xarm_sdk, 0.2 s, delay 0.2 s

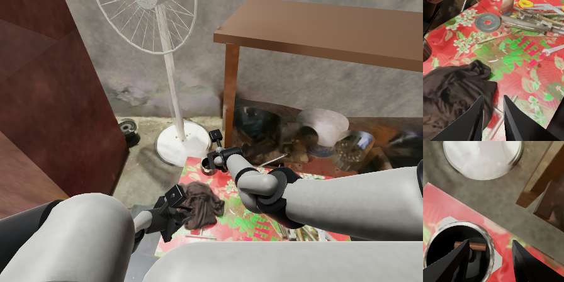R 617 47 55, 60 23 -77, 35 -93 0, 42. L 331 127 155, 41 -73 -55, -87 -50 1, 19. Base. Camera 64 62 738, 69 0 -72, 0 -100 0
right.set_servo_cartesian([616.6, 46.5, 54.8, -179.8, -39.9, 20.7])
right.set_gripper_position(398)
left.set_servo_cartesian([330.9, 127.1, 155.1, 179.1, -56.6, -59.4])
left.set_gripper_position(177)
base.move(0.0, 0.0, 0.0)

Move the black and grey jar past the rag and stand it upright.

right.set_servo_cartesian([591.8, 43.9, 90.3, -178.9, -38.9, 20.0])
right.set_gripper_position(411)
left.set_servo_cartesian([334.5, 128.6, 156.9, 180.1, -56.7, -60.1])
left.set_gripper_position(183)
base.move(0.0, 0.0, 0.1)
